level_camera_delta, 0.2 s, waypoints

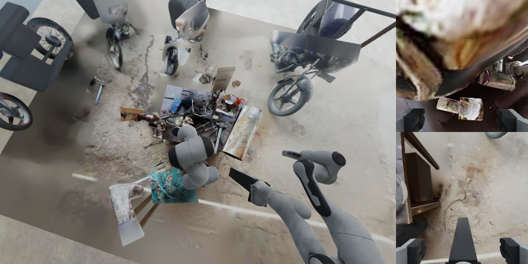R 692 841 -40, -1 100 -2, 96 0 -29, 78. L -144 1107 183, 7 99 13, 98 -4 -20, 73. Camera 1144, 0 99 17, 100 0 0

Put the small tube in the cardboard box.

L500515503500500500502
